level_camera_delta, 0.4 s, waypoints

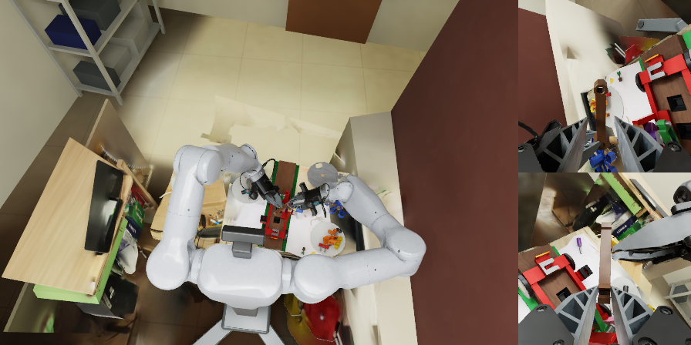R 150 1147 476, -81 58 -2, -42 -57 71, 12. L 106 1137 469, 59 61 -52, -52 79 33, 27. Camera 1355, 2 88 48, 100 -2 0

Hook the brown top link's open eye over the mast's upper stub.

R500500500500500500488 L504504496499500500499
